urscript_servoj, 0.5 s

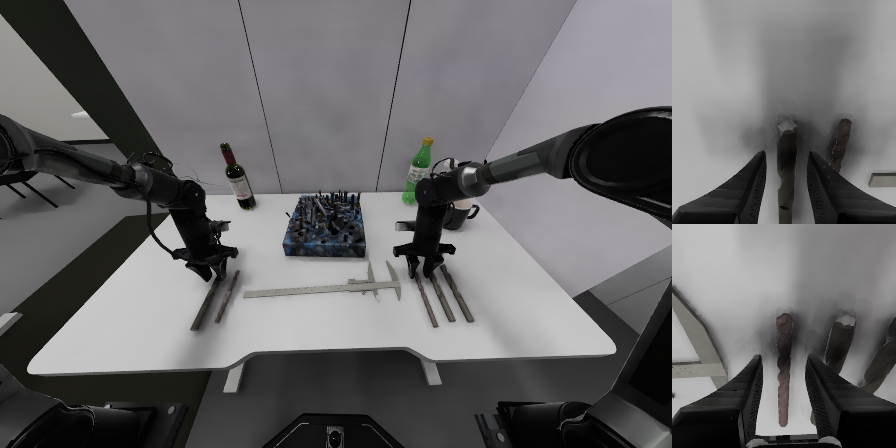R joints 15 119 -68 1 62 11, 290 -227 26, -28 -2 -96, 3 -100 2, 31. L joints -2 112 -61 0 57 -2, 283 301 28, -24 0 -97, 2 -100 0, 30. Camera 17 -11 456, 73 0 -68, 0 -100 0
servoj([0.2610, 2.0803, -1.1953, 0.0188, 1.0764, 0.1993]) # right
rq_move(174) # right
servoj([-0.0340, 1.9625, -1.0733, -0.0042, 0.9911, -0.0362]) # left
rq_move(179) # left

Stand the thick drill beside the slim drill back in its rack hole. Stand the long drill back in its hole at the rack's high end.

servoj([0.2585, 2.1064, -1.1665, 0.0198, 1.0179, 0.1914]) # right
rq_move(178) # right
servoj([-0.0365, 1.9927, -1.0492, -0.0038, 0.9405, -0.0362]) # left
rq_move(178) # left
